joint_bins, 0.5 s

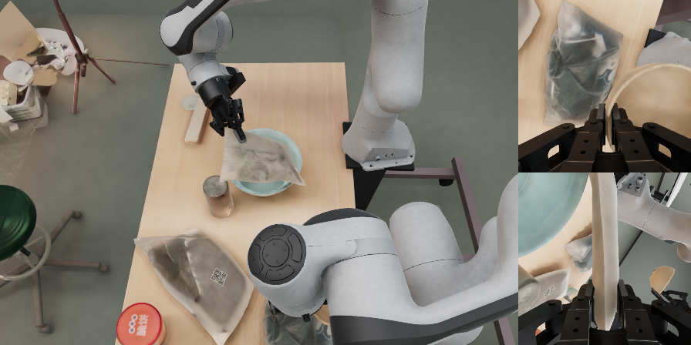R joints -3 14 -6 -128 47 84 46, 379 -113 215, -48 80 -36, -55 4 83, 18. L joints 8 -52 6 -159 4 94 40, 214 311 298, -22 -6 -97, -94 -26 23, 5. Camera 300 485 1053, 2 -51 -86, -100 -4 0

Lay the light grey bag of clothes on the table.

151 126 146 126 112 135 146 1 128 128 128 128 128 128 128 0
